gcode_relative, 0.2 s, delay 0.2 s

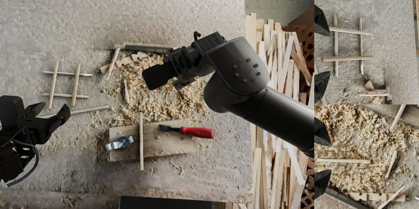R 526 39 140, 15 22 -96, 84 49 24, 45. L 408 414 114, 67 4 -74, 0 -100 -6, 65. Camera 295 58 761, 21 3 -98, 7 -100 -2

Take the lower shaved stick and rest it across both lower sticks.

M2
